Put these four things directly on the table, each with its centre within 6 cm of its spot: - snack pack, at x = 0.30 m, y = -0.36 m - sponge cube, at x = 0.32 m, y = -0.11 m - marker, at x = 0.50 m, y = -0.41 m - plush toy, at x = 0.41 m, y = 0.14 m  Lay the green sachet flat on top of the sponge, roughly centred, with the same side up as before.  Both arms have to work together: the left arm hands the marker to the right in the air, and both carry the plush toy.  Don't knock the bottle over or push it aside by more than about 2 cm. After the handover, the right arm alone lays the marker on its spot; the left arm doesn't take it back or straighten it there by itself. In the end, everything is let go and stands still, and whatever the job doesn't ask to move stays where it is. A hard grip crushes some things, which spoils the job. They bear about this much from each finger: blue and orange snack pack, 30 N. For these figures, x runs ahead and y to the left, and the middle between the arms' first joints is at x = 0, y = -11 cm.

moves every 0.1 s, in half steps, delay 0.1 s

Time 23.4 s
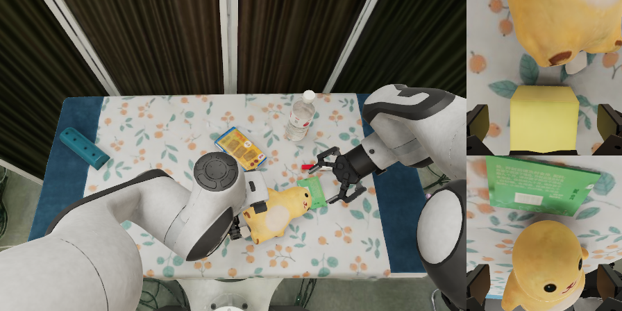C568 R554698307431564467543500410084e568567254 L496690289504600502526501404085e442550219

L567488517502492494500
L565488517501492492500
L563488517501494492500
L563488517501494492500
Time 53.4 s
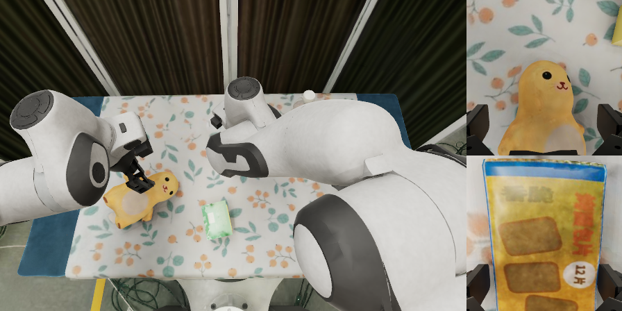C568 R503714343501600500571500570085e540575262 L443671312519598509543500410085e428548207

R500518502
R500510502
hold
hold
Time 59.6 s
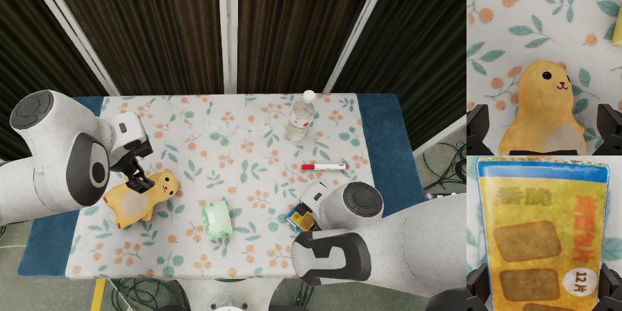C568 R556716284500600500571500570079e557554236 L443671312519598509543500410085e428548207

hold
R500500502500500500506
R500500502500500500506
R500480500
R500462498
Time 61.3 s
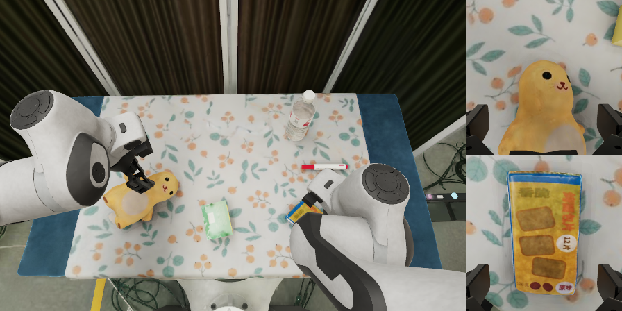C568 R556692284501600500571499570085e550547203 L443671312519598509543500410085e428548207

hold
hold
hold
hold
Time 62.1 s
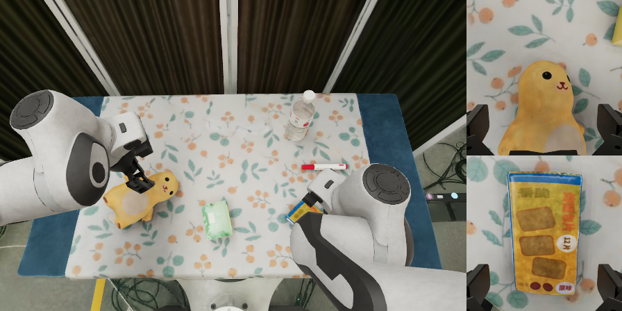C568 R556692284501600500571499570085e550547203 L443671312519598509543500410085e428548207

hold
hold
hold
hold
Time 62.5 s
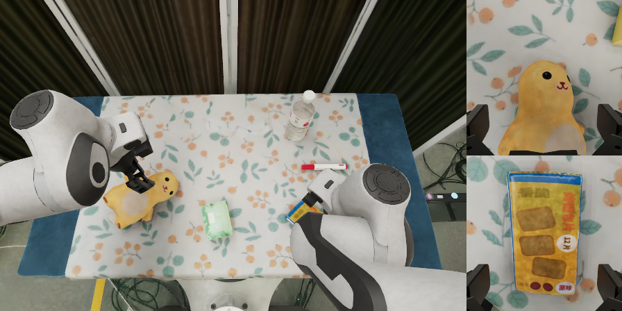C568 R556692284501600500571499570085e550547203 L443671312519598509543500410085e428548207

done
